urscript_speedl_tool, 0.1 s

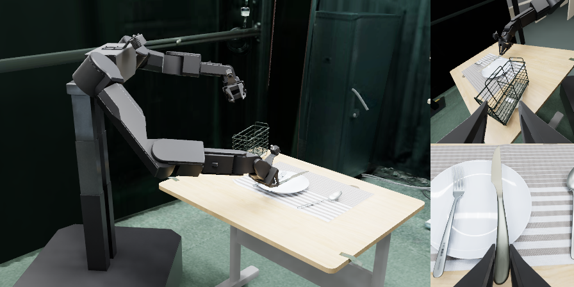R 215 744 1621, 56 68 47, 66 -2 -75, 16. L 103 568 2139, 15 21 -97, -94 32 -8, 36. Camera 802, 0 34 94, 100 0 0

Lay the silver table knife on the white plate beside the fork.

speedl(in_tool([-0.065, -0.105, 0.052, 0.14, -0.09, -0.18]), a=5) # right
rq_move(255) # right
speedl(in_tool([0.000, 0.000, 0.000, 0.00, 0.00, 0.00]), a=5) # left
rq_move(160) # left
